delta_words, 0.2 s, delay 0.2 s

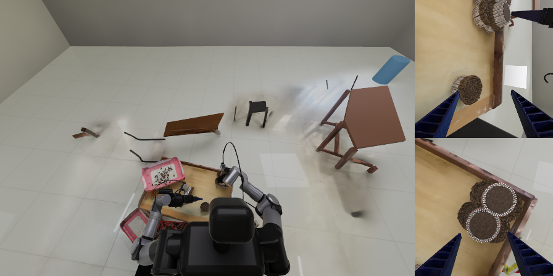R 142 1206 531, -11 91 39, 96 0 27, 74. L -57 1204 369, 79 57 23, 60 -80 -9, 83. Camera 1333, 1 79 62, 100 -1 0

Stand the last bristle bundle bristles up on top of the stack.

R right 31 up 35 near 18 tipaway 0 open 10 L right 14 down 14 near 9 tipaway 10 cw 5 tipleft 12 open 1
